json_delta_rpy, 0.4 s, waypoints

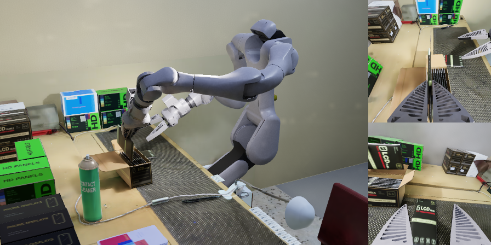R 512 -137 120, 87 -2 -49, 7 -98 16, 105. L 639 92 206, 12 -63 -77, -99 -13 -4, 8. Camera 950 1628 829, -32 -88 -34, -94 34 0

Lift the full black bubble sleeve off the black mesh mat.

{"right": {"position": {"x": -1.9, "y": 3.3, "z": -36.2}, "rotation": {"roll": 9.0, "pitch": 4.6, "yaw": -3.2}, "grip": 0.88}, "left": {"position": {"x": 4.5, "y": 2.6, "z": -5.7}, "rotation": {"roll": 0.3, "pitch": 0.0, "yaw": 0.0}, "grip": 0.02}}
